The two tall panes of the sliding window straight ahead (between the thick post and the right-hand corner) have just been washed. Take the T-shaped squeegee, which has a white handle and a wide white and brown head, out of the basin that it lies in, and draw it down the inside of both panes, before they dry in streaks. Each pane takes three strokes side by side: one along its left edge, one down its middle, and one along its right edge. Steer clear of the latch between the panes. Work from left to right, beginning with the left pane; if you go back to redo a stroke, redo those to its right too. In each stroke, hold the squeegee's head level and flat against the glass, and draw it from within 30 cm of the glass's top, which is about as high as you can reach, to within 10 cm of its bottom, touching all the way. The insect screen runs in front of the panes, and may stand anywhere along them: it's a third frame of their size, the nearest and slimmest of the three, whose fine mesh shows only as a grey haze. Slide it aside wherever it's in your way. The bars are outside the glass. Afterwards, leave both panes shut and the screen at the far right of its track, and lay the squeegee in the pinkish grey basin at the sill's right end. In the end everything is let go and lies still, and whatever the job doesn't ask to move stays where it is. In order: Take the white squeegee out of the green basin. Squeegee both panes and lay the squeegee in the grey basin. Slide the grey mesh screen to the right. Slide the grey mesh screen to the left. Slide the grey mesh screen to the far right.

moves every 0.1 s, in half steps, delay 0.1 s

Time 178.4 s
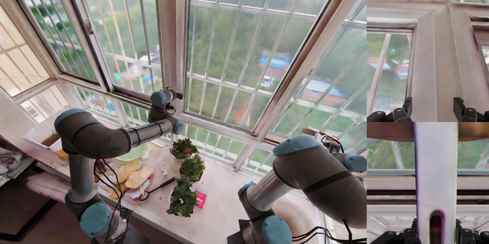C547 R706707367524580555592500461051 L496669470529550581406500534064

R497550499498500501490
R497550499
R497552499496500501490
R497552499
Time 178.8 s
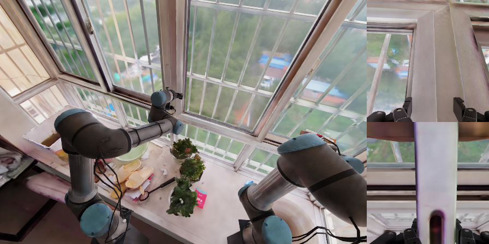C547 R706713367524580554592500461051 L496669470529550581406500534064

R500542500
R500542500
R500542500496500501490
R498546501
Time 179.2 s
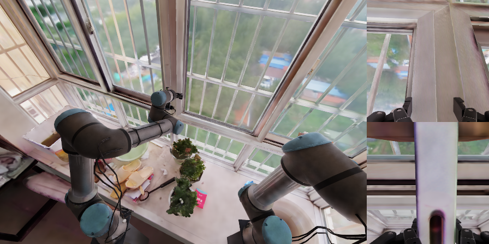C547 R706718367523581554592500461051 L496669470529550581406500534064

R498548501
R498550501
R497550499497500503490
R497550499
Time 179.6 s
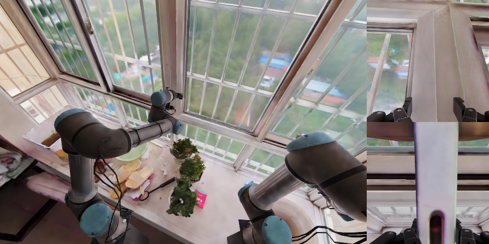C547 R706724367523582553592499461051 L496669470529550581406500534064

R497552499
R498542501
R499486492502500499490
R501430483505500496490
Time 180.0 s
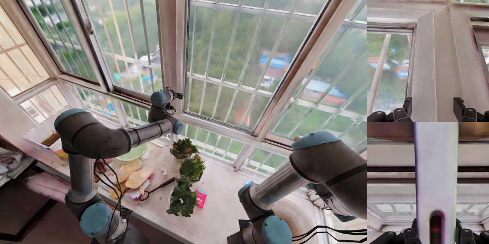C547 R705729367522582552592500460051 L496669470529550581406500534064

R511380475507500496490
R520346470509500495490
R531326473511500494490
R525362481509500495490
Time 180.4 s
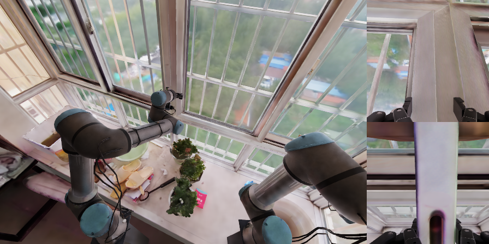C547 R707715364524580555592500461051 L496669470529550581406500534064

R528360484509500497490
R532356489509500497490
R539340489511500496490
R544326492511500494490
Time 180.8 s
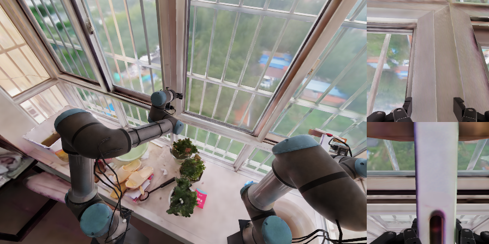C547 R711695362525577558592500461051 L496669470529550581406500534064

R534364493509500495490
R534360495509500495490
R536354494509500495490
R540340495511500494490
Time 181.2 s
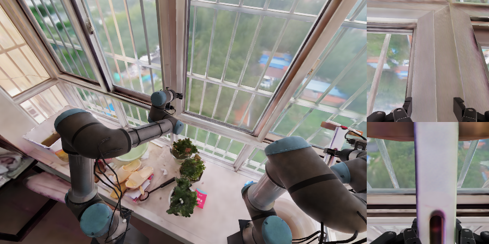C547 R715680361526575561592500461051 L496669470529550581406500534064

R544326494511500494490
R534364495509500495490
R534360495509500497490
R536354494509500497490
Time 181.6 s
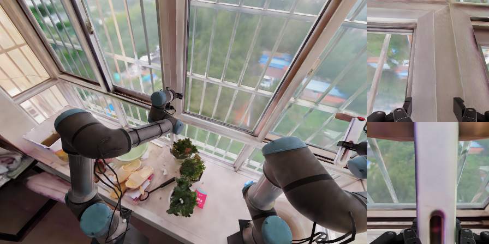C547 R720662360528572564592500461051 L496669470529550581406500534064

R540340495511500496490
R542326494511500494490
R545320496513500494490
R535362497509500495490
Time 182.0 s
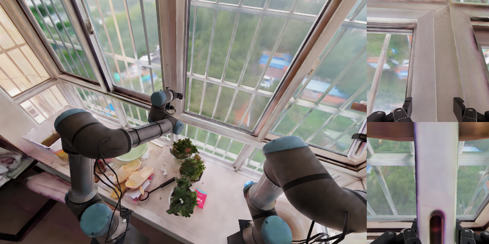C547 R725643360529568567592500461051 L496669470529550581406500534064

R537360496509500497490
R537358496509500497490
R540342495509500497490
R544330494511500494490
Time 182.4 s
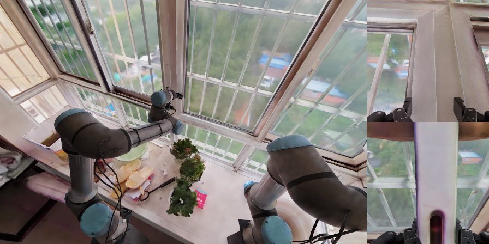C547 R729625359530565570592500461051 L496669470529550581406500534064

R547322495511500494490
R537362496509500495490
R537362496509500497490
R537358496509500497490
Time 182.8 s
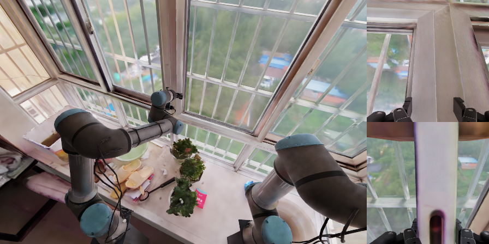C547 R734606359531561573592500461051 L496669470529550581406500534064

R541344497511500496490
R546330499511500496490
R550322504511500496490
R539364504509500497490
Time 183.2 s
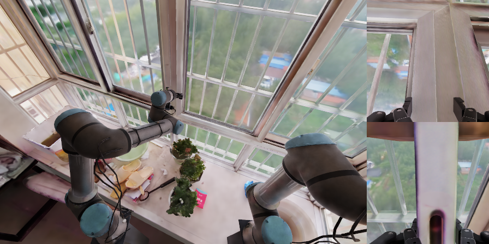C547 R740584358532557576592500461051 L496669470529550581406500534064

R542362513509500497490
R547360522509500497490
R539388521508500497490
R527420516
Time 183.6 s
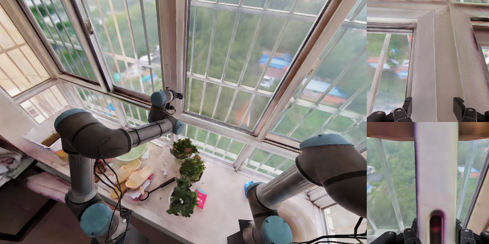C547 R746568360533554578592500460051 L496669470529550581406500534064

R515456512
R506478506
R504490505
R501496504
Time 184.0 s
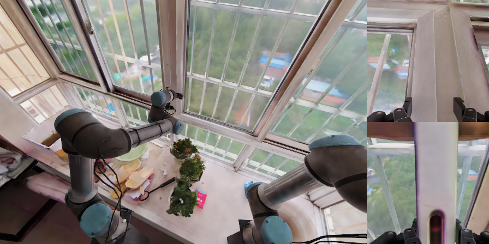C547 R747564361533553578592500461051 L496669470529550581406500534064

hold
hold
hold
hold
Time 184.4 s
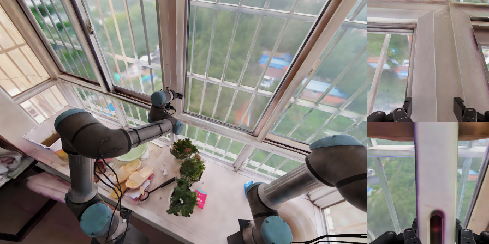C547 R747564361533553578592501461051 L496669470529550581406500534064

hold
R503502509501500497490
R509504520505500496490
R505514515501500497490
R501522508498500501490
R497532497492500503490
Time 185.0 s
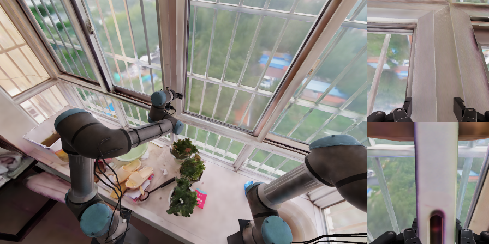C547 R748566363533552579592500461051 L496669470529550581406500534064

R494540489489502504490
R493544485487500504490
R491546484485500505490
R491546484485500505490
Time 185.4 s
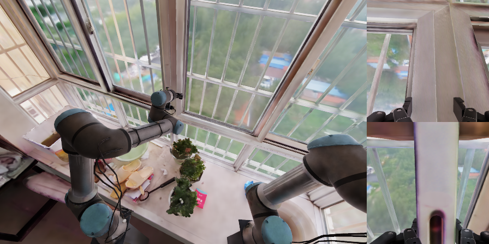C547 R747571362533557576592500460051 L496669470529550581406500534064

R491544484485500505490
R491544486487500506490
R493544485487500506490
R493546485487500506490
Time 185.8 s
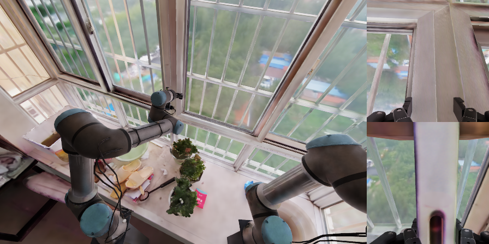C547 R747576360531562572592500460051 L496669470529550581406500534064

R493546485487500504490
R491548486487500504490
R492548488489500504490
R492548488489500504490
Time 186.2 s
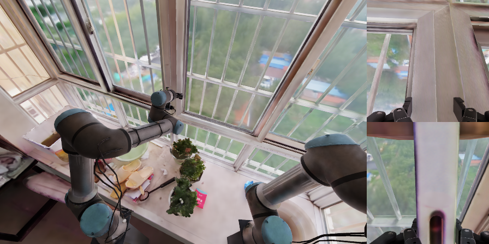C547 R746582359530565569592500460051 L496669470529550581406500534064

R494542487489500504490
R494542489491500503490
R495542491491500503490
R495544491492500503490
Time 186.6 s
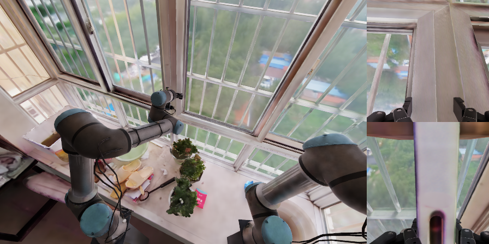C547 R745588357528569566592501460051 L496669470529550581406500534064

R496546493492500503490
R496546493492500503490
R496548493492500503490
R496548493492500503490
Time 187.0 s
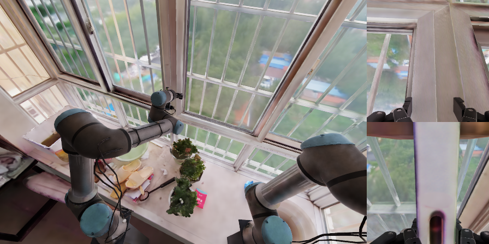C547 R745594356527572564592501460051 L496669470529550581406500534064

R496542493492500503490
R496542493494500500490
R496542495
R496544495494500500490
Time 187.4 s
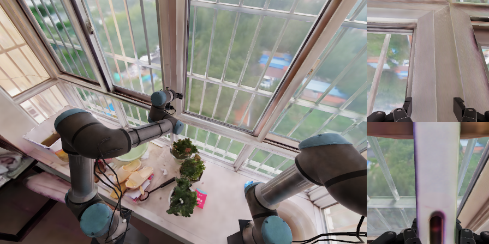C547 R745599356527573562592500460051 L496669470529550581406500534064

R496544495
R496546495
R498546494494500502490
R498548494
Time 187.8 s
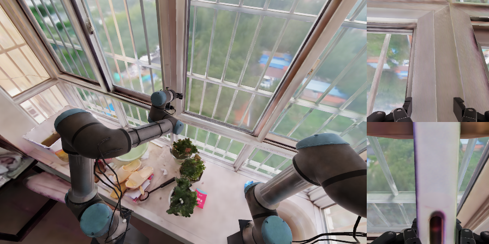C547 R744604355527575561592500460051 L496669470529550581406500534064

R499540496
R499540496
R497540497496500501490
R497544497
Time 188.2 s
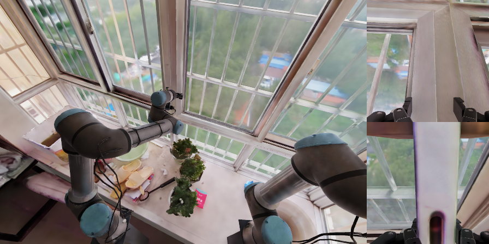C547 R744610355526576560592500460051 L496669470529550581406500534064

R497546497
R497546499
R499548498496500501490
R499548498
